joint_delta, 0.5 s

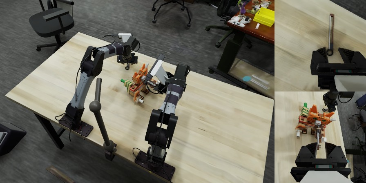R joints 7 79 67 -37 -36 -73, 352 -92 204, 44 65 -62, 87 -13 48, 30. L joints -9 131 109 -42 -17 -30, 556 219 42, 45 23 -86, 44 -90 -1, 52. Camera -382 -345 1064, 56 29 -78, 47 -88 0

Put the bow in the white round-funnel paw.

R500500500500500500501 L505532491548502508499
